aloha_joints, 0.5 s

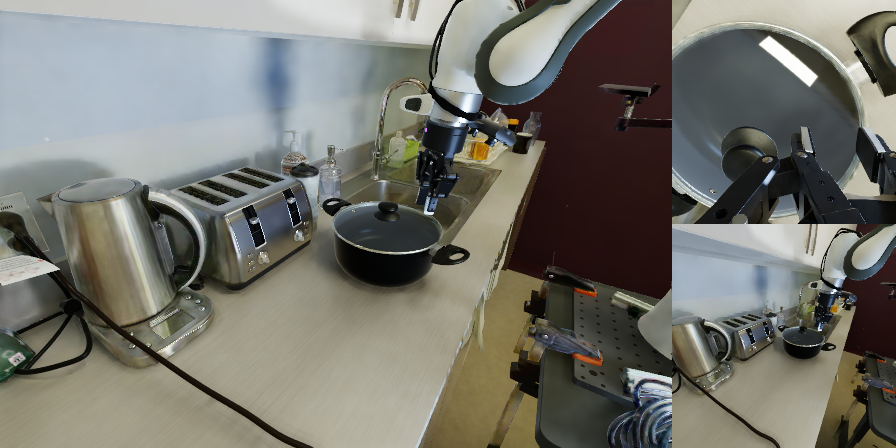R joints -5 -7 8 -150 4 149 -42, 455 22 189, 10 3 -100, -66 75 -4, 36. Camera 293 627 450, 46 -76 -46, -84 -53 3
[-0.087, -0.125, 0.133, -2.612, 0.078, 2.602, -0.741, 0.41]

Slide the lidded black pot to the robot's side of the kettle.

[-0.020, -0.228, 0.121, -2.748, 0.078, 2.581, -1.047, 0.25]
